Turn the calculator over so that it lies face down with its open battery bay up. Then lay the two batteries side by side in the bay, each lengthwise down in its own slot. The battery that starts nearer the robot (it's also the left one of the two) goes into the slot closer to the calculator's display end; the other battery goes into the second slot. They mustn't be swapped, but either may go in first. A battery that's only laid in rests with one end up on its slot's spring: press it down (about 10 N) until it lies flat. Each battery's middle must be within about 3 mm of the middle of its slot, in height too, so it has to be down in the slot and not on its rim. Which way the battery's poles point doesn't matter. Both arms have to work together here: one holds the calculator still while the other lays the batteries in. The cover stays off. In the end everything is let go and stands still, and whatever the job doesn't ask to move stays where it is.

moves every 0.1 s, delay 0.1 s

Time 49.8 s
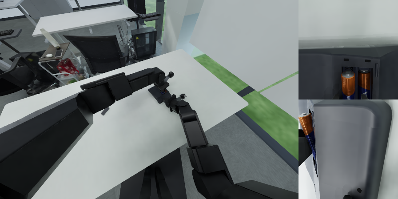C560 R522635330450554567533584457000e565612225 L524632344530596501554484418016e445567306

R501505498 L516479517
R501505498 L516479522
R501505498 L507489516
R501505498 L499498508
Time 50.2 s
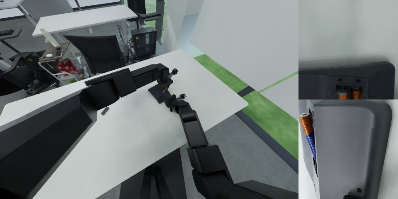C560 R522635330450554567533584457000e565612225 L529628348530595501553484417016e449565307

R501505498 L495503504500499500492
R501505498 L494504502500499500492
R501505498 L495504502
R501505498 L496502502
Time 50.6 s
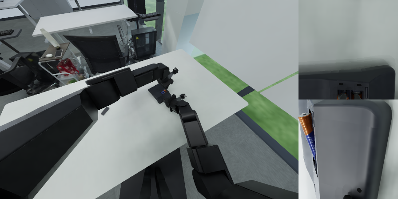C560 R522635330450554567533584457000e565612225 L529629347530595501553484417006e449565307

R501505498 L495501503
R501505498 L495500504
R501505498 L495500503
R501505498 L495500504
R501505498 L496500503
R501505498 L498500502
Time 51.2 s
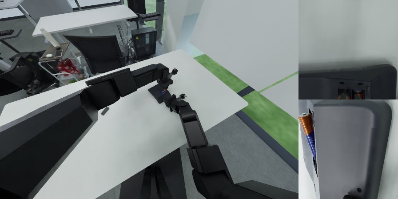C560 R522635330450554567533584457000e565612225 L528629348530595501553484417006e449565307

R501505498 L498500502
R501505498
R501505498
R501505498
R501505498
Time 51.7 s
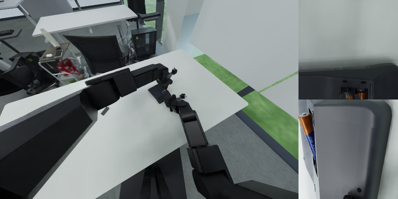C560 R522635330450554567533584457000e565612225 L528629348530595501554484417006e448565307

R501505498
R501505498 L499501500
R501505498 L498503500
R501505498 L497505499
R501505498 L497507497
R501505498 L497509495
R501505498 L497510494
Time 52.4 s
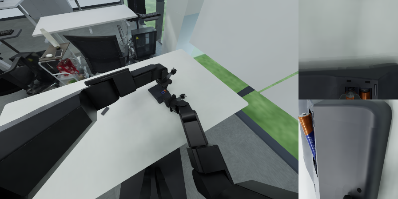C560 R522635330450554567533584457000e565612225 L527630348531595501554484418006e448566307

R501505498 L497510494
R501505498 L496509493
R501505498 L498507494
R501505498 L496508494
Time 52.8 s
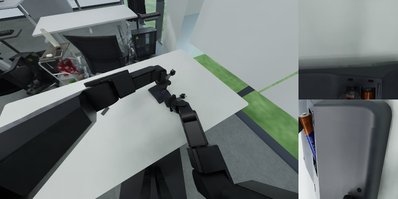C560 R522635330450554567533584457000e565612225 L526632348531595502554484418006e447567306

R501505498 L496510492
R501505498 L496510492
R501505498 L496512492
R501505498 L496514491
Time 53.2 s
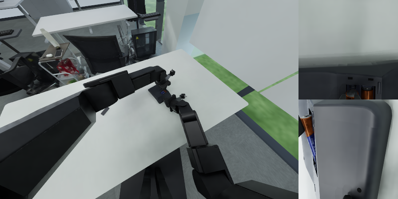C560 R522635330450554567533584457000e565612225 L526632347532595502554484417006e446567306

R501505498 L496514491499501502494
R501505498 L495512492499501502494
R501505498 L496508495
R501505498 L497508495
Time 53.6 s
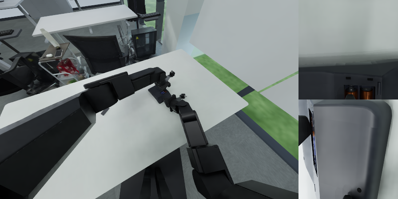C560 R522635330450554567533584457000e565612224 L526633347532595502554484417000e445568305

R501505498 L496508495
R501505498 L497508495
R501505498 L497507495
R501505498 L497508495
R501505498 L497507495
R501505498 L497507495
R501505498 L497507495
R501505498 L497507495
R501505498 L497507495
R502496498 L497495498499500501514
R502487497 L496482501500500501507
R504478497502500500514 L490473504502500498513
R506468499505500499508 L488467506504500494508
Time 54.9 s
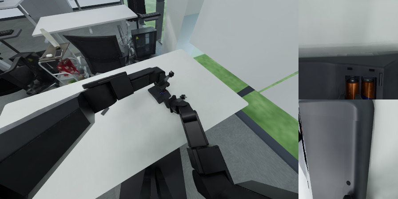C560 R522635326450558564533581451006e566612223 L521630346531595502555484418011e440567305

R513463496506500499526 L481466506506500492524
R516459494507500499519 L475469503507500492519
R520461489505501499534 L472472500506500492527
R520461489506501500524 L472475498505500491519
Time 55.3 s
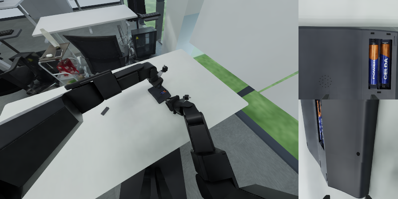C560 R526628320449559562533581451037e569612220 L510621349538592509556485418039e428566303

R516468499507501499513 L487485495503501494511
R510478505506501499500 L499493495
R505484508505501500500 L510495496
R505485508505501500500 L511495496500502498500e505506499
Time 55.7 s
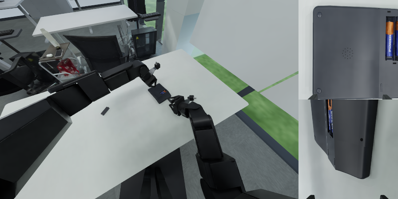C560 R528624318449558564534582453049e571611218 L504619349541591512556485419049e420565300

R505485508505501500500 L511495496e505506499
R505486508504501499500 L511496496
R504488506503501499500 L507497497
R503492505503500499500 L504498499
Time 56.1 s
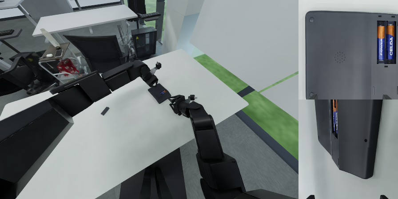C560 R529622318450557565533582454049e571611218 L506618348543590511555484418049e421566300

R502494505 L502499499
R502497504
R501497504
R500498502
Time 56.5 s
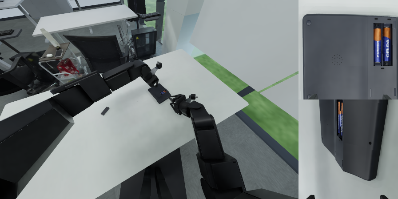C560 R530620319450556566534583455049e572611218 L507617348543590511555484418049e421566300

hold
hold
hold
hold
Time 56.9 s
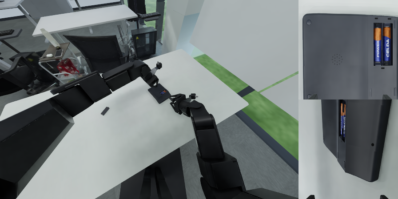C560 R530620319450556566534583456049e572611218 L507617348543590511555484418049e421566300

hold
hold
hold
hold
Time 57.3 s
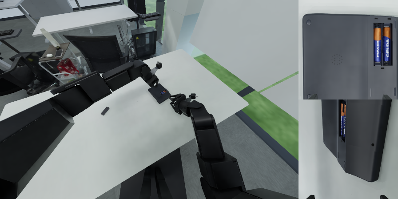C560 R530620319450556566534583456049e572611218 L507617348543590511555484418049e421566300

hold
hold
hold
hold
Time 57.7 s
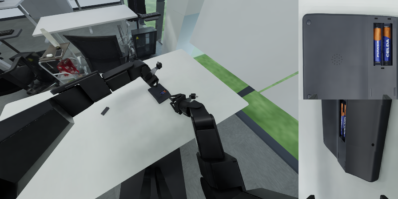C560 R530620319450556566534583456049e572611218 L507617348543590511555484418049e421566300

done
